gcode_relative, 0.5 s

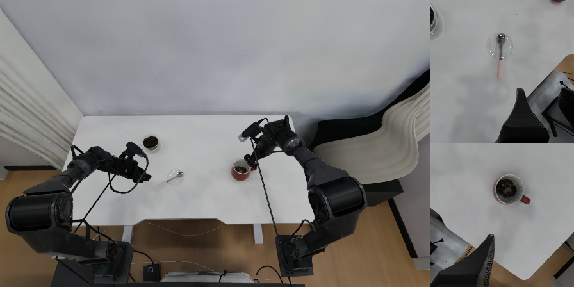R 326 -216 283, 16 4 -99, 64 -77 7, 100. L 276 225 238, 14 -45 -88, -64 -72 26, 40. Camera -88 -26 1059, 52 -2 -86, -3 -100 1

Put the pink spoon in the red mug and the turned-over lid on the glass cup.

T1 G91 G1 X26.5 Y27.4 Z-107.3 A-2.1 B8.5 C8.3 S99.8
T2 G91 G1 X8.6 Y6.0 Z-106.1 A-0.4 B6.2 C-2.9 S39.8
